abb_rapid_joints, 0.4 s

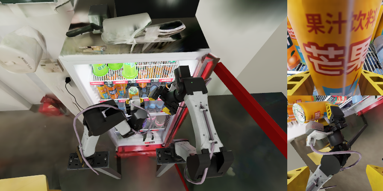R joints 2 63 70 -81 -31 36, 190 -136 234, 20 53 -82, -42 -71 -56, 79. L joints -60 117 34 63 -62 -19, 315 -19 69, 99 6 -15, 6 -100 1, 55. Camera -151 -48 852, 53 -3 -84, -6 -100 0
T_ROB_R: MoveAbsJ [2.5,63.1,69.7,-81.5,-31.1,36.1], vmax, fine, tool0;
T_ROB_R: g_MoveTo 79.3;
T_ROB_L: MoveAbsJ [-59.9,117.1,34.2,63.1,-62.1,-18.5], vmax, fine, tool0;
T_ROB_L: g_MoveTo 55.0;

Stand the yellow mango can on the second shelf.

T_ROB_R: MoveAbsJ [2.5,63.1,69.7,-81.5,-31.3,36.1], vmax, fine, tool0;
T_ROB_R: g_MoveTo 80.3;
T_ROB_L: MoveAbsJ [-51.9,123.0,40.5,67.4,-53.2,-12.2], vmax, fine, tool0;
T_ROB_L: g_MoveTo 34.8;
